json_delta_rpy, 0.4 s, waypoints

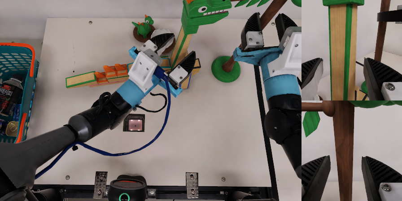R 429 -284 280, 100 -2 -7, -2 -100 2, 44. L 396 -93 213, 71 -70 2, -70 -71 -1, 59. Camera 117 -22 690, 28 1 -96, 1 -100 0

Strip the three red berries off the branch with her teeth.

{"right": {"position": {"x": 10.7, "y": 0.8, "z": 0.2}, "rotation": {"roll": 0.0, "pitch": -0.5, "yaw": 0.0}, "grip": 0.48}, "left": {"position": {"x": 6.4, "y": -6.3, "z": -4.8}, "rotation": {"roll": 0.7, "pitch": 0.7, "yaw": 0.1}, "grip": 0.64}}
